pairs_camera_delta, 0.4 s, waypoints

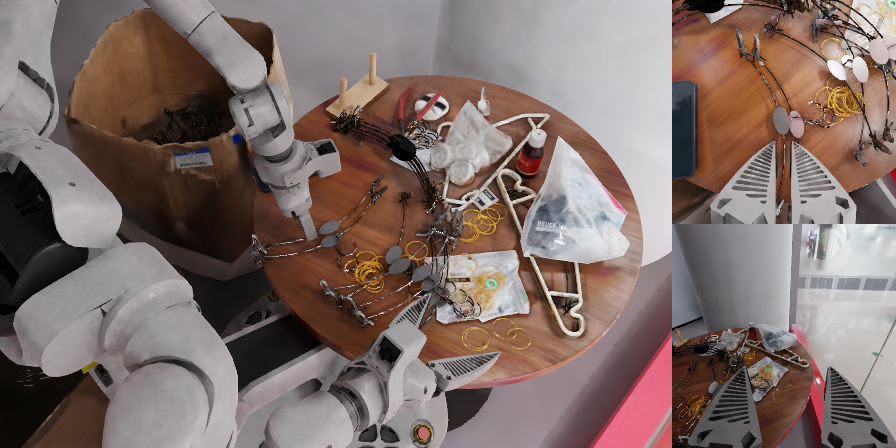R 180 154 994, 69 -30 66, 68 57 -46, 119. L -53 11 1312, 18 56 81, 36 73 -58, 21. Camera 1104, 0 -59 -80

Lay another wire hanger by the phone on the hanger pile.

L: position x=+3 y=+11 z=+14 rotation rx=+0.4 ry=-0.5 rz=+0.1 grip=+1
